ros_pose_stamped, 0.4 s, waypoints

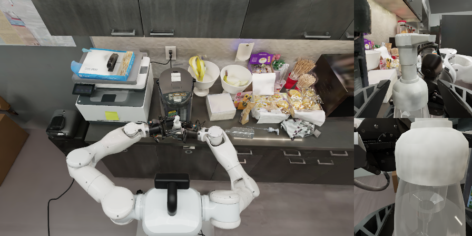R 475 25 138, 25 95 -18, 97 -25 -2, 52. L 466 -6 210, 21 -98 1, -98 -21 0, 62. Camera -174 -25 1209, 57 2 -82, 2 -100 -1
right_pose: {position: {x: 0.4754, y: 0.0255, z: 0.1384}, orientation: {x: -0.612, y: -0.464, z: -0.502, w: 0.397}}
right_gripper: {position: 0.0517}
left_pose: {position: {x: 0.4661, y: -0.0064, z: 0.2104}, orientation: {x: 0.548, y: -0.443, z: 0.553, w: 0.444}}
left_gripper: {position: 0.0621}

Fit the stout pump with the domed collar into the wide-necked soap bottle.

right_pose: {position: {x: 0.4805, y: 0.0223, z: 0.1410}, orientation: {x: -0.674, y: -0.365, z: -0.559, w: 0.315}}
right_gripper: {position: 0.0285}
left_pose: {position: {x: 0.4620, y: -0.0043, z: 0.2102}, orientation: {x: 0.611, y: -0.351, z: 0.615, w: 0.353}}
left_gripper: {position: 0.0629}
